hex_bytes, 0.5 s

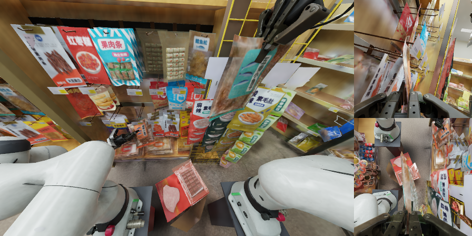R 209 56 286, -17 99 -2, -10 0 100, 4. L -295 640 503, 87 -34 36, 25 -31 -92, 10. Camera 1217, 2 70 72, 100 -3 0

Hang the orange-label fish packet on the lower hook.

800800800800800800FF87FF7FA8037FC807805E4A
